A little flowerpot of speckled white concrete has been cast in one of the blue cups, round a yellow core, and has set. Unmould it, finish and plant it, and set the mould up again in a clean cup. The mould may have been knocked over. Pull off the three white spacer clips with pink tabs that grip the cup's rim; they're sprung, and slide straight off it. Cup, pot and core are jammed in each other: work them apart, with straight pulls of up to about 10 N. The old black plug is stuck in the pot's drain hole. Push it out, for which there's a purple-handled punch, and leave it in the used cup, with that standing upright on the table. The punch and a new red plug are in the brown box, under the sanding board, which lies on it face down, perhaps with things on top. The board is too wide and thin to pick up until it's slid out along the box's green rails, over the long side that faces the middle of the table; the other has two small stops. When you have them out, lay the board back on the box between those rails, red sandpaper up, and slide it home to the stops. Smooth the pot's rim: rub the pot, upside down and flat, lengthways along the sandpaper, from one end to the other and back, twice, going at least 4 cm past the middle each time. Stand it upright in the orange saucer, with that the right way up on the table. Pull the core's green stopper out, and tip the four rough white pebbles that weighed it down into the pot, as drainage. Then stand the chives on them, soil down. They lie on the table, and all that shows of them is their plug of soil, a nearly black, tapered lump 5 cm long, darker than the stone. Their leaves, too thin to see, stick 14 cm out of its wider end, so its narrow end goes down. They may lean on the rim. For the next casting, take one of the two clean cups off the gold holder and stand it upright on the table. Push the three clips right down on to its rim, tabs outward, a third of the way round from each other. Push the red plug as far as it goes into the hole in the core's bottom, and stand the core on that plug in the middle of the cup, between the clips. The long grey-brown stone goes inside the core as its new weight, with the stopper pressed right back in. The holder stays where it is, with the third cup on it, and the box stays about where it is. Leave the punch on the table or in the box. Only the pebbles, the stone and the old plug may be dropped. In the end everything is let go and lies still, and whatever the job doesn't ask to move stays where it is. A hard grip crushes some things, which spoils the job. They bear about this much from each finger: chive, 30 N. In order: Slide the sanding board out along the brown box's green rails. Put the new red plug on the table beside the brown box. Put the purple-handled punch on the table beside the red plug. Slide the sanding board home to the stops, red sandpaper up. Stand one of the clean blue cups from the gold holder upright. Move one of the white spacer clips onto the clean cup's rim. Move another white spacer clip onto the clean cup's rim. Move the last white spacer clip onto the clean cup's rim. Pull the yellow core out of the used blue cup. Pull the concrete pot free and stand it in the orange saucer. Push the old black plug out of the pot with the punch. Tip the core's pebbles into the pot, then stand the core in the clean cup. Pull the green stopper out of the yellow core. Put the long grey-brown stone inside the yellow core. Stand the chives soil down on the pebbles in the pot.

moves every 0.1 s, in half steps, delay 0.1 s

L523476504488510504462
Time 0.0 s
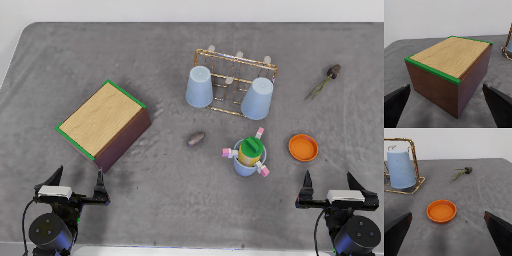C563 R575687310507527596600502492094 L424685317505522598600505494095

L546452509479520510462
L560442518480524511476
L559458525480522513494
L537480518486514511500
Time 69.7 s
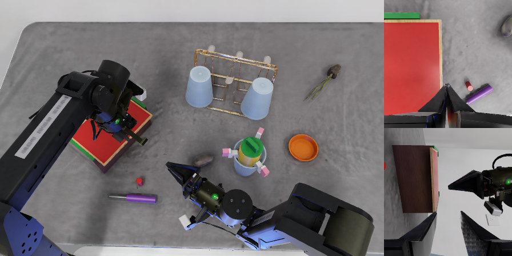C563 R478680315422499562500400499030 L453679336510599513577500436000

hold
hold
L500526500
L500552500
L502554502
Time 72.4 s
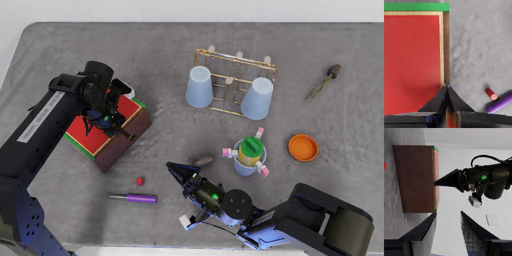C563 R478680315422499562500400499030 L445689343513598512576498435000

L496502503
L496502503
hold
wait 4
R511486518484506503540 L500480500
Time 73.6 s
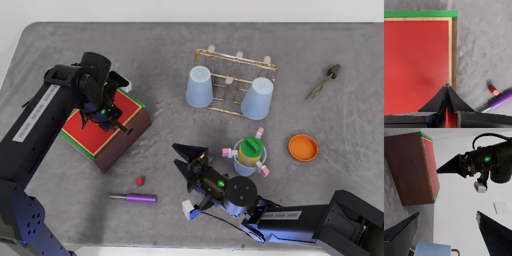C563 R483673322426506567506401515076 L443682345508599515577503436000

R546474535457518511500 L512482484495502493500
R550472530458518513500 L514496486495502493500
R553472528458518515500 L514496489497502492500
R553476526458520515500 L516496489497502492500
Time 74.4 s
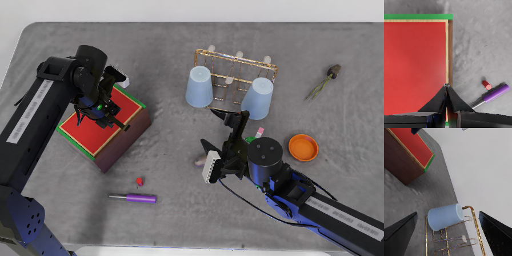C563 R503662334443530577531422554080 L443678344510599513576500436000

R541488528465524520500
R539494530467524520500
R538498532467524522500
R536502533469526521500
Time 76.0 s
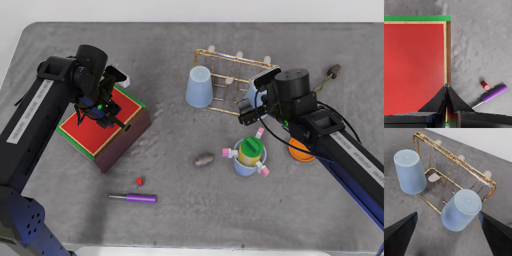C563 R536668356479567571593492535080 L444677344511599513576500435000

R530520523483528517500
R526516520486524514500
R513514518491516510500
R505512517497508507500
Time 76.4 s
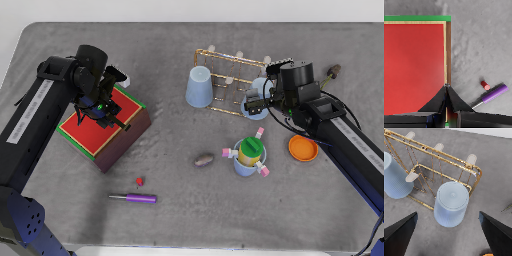C563 R542673360485574566598504517080 L444677344511599513576500435000

R503510516499506504500
R501506518501506504500
R501504518501504504500
R501502520501504504500
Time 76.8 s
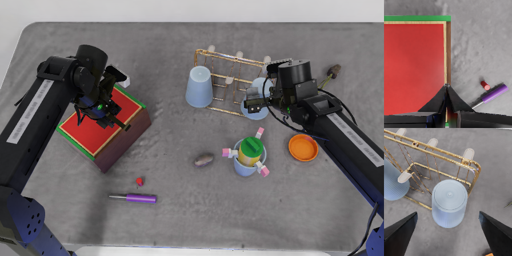C563 R542676361486575565599506515080 L444677344511599513576500435000

R501502520501504504500
R501502516
R500498510
R497494509
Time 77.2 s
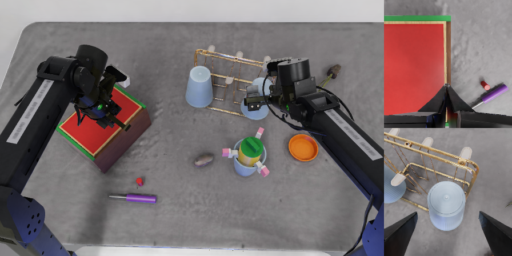C563 R543678363487576564599506512080 L444677344511599513576500435000

R497494509
R497494507
R497494507
R497494507
R499496506
R499496504
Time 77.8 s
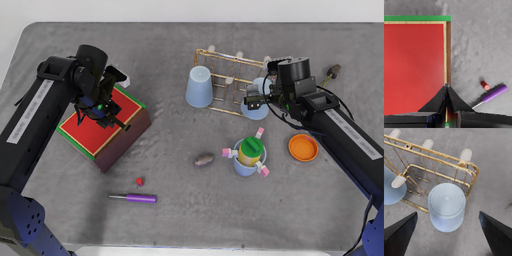C563 R543677364486575565599507513080 L444677344511599513576500435000

hold
hold
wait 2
R496512511
R493524519
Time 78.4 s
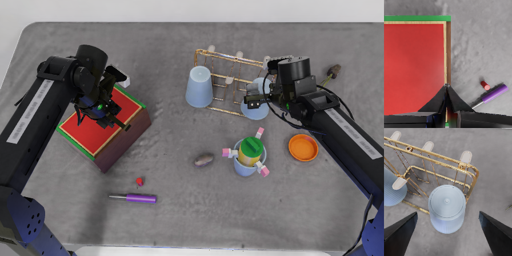C563 R543677365486575565599507512080 L444677344511599513576500435000

R491528522500502498500
R494516515
R496510513
R498508512
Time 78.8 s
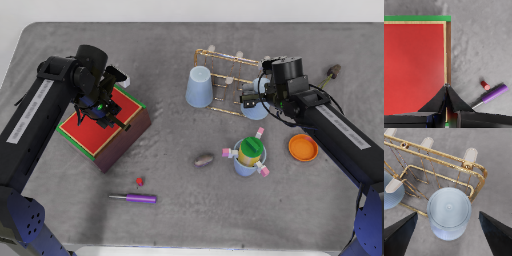C563 R541682368487575565599507512080 L444677344511599513576500435000

R498512512
R500512510
R500510510
R500510512
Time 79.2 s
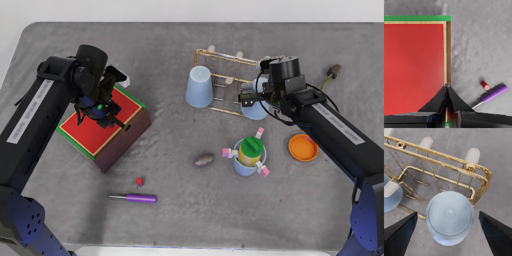C563 R540684370487575565599507512080 L444677344511599513576500435000

R500508510
R501504504
hold
hold
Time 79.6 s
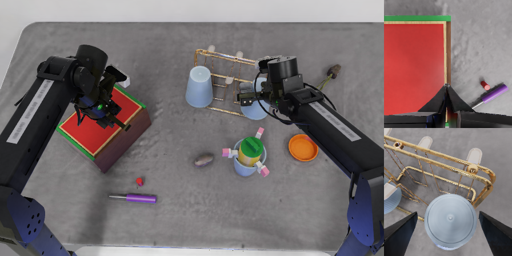C563 R540685371487575565599507512080 L444677344511599513576500435000

hold
R502500502500500498460
R502500500500500498460
R502502500500500500460
R502502500498500500460
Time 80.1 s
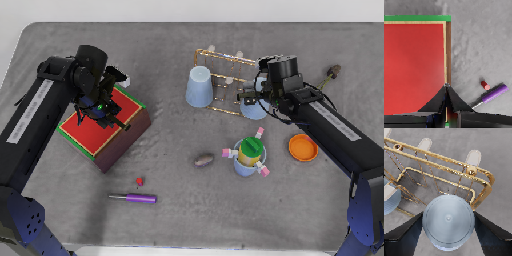C563 R540685371487575565599507512062 L444677344511599513576500435000

R502502498498500500460
R500502498500500500460
hold
hold
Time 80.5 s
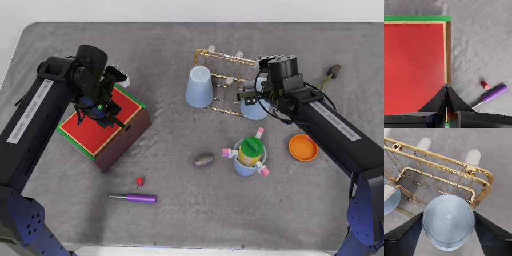C563 R540685371487575565599507512062 L444677344511599513576500435000

hold
hold
R499472496 L529468489497496484540
R499440494 L556436483495490470540
R499414494 L577420473491488461540
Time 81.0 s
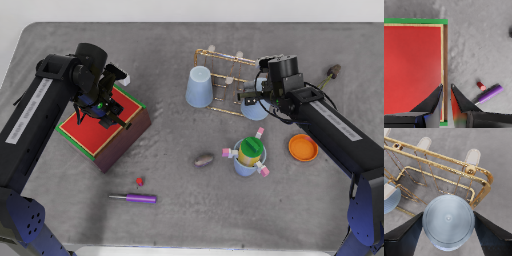C563 R541683371487576564599507512062 L447674343516598513577495437021

R499404494 L580420467490486461540
R500406490 L581430464486488462540
R500404490 L584436466484488462531
R495418470 L572452470482490466515
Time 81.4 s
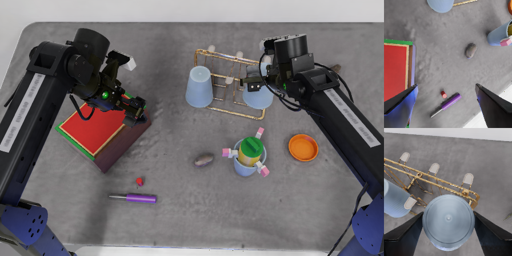C563 R540665370487575565599507512062 L462659338539591509578472443080

R490438451 L561464476483492470505
R489456447 L548474482484494476500
R482460450505492493490 L552470481482494475500
R475462447514482488490 L557464476479494471500
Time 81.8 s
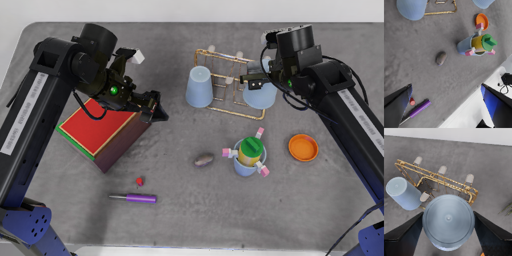C563 R538654362487575565599506513062 L474652334555583503573453451090

R471470460521474480490 L564466473476496467500
R475474482525472478490 L567470475474498466500
R477476496529472477490 L566494483482498475500
R475476496529470477490 L563518488488498486500
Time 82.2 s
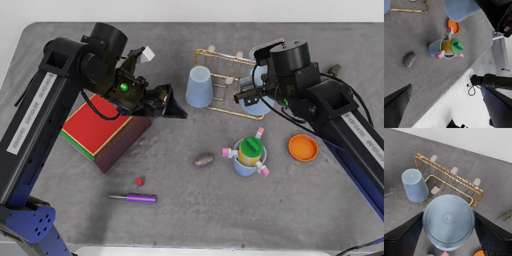C563 R532650355484570570595493529062 L486646329570570492563433461090

R475474498531470477490 L538514498497498494500
R473476498530472475490 L514498502
R473478496532472474490 L501494504
R473480494533472476490 L500496502
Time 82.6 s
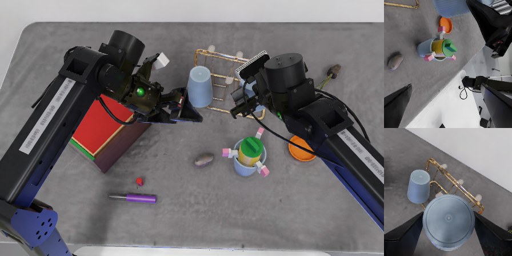C563 R527648353479560577584470546062 L492649328573567489561429465090

R474480492533474476490
R472480490535476476490
R472484488535476476490
R472486488535476476490
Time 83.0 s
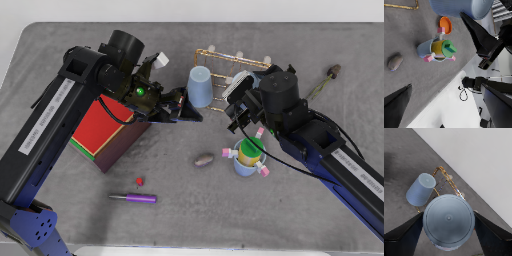C563 R521648350474549583569449552062 L492648328573567490560429464090

R471490485535478476490
R470492481537478478490
R472494478537478478490
R472496476539480479490
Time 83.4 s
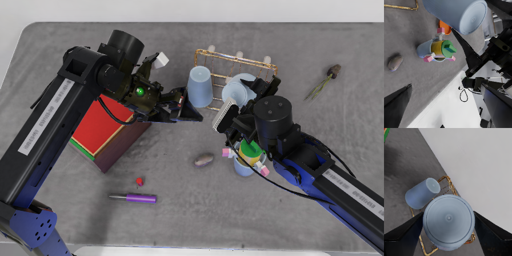C563 R517651346468539586553432551062 L492648328573567490560429464090

R471500470539480479490
R470502468539482479490
R472502466541482481490
R474504464541484481490
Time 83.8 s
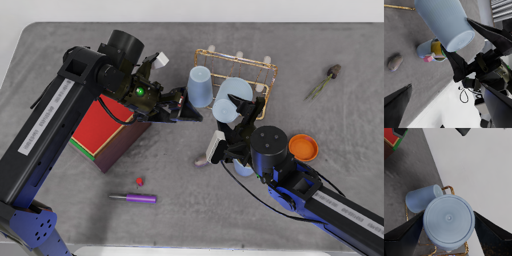C563 R510656338460525588532414539062 L492648328573567490560429464090

R474500464541486481490
R474496464542486483490
R474494468543488481490
R474490468543488481490
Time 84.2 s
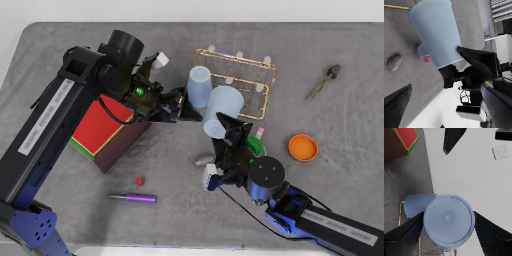C563 R505660331453511588515403520062 L492648328573567490560429464090

R475482472543492481490
R476478478542494483490
R488478488529498489490
R490478489527498490490
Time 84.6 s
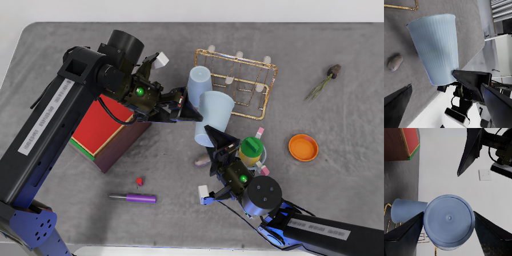C563 R501660327449499586503400501062 L492648328573567490560429464090

R488480488527500490490
R486484486525498490490
R492484491517500495490
R495484493517500495490
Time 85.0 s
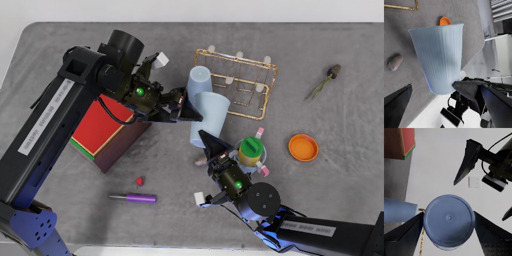C563 R498659325447491584495401486062 L492648328573567490560429464090

R492486491519502493490
R492484489521502490490
R492484489523502490490
R497486492515500495490
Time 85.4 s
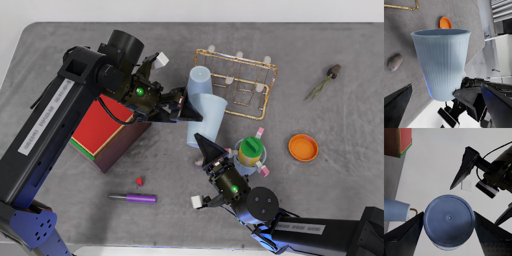C563 R496658323447485583488404475062 L492648328573567490560429464090

R499490496508500499490
R500490498
R500492498
R500492500
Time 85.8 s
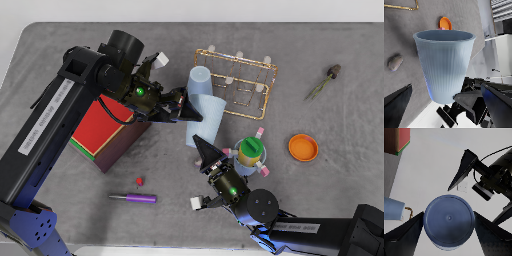C563 R496657323446484583486405472062 L492648328573567490560429464090

R502492500
R502492500
R500494500
hold
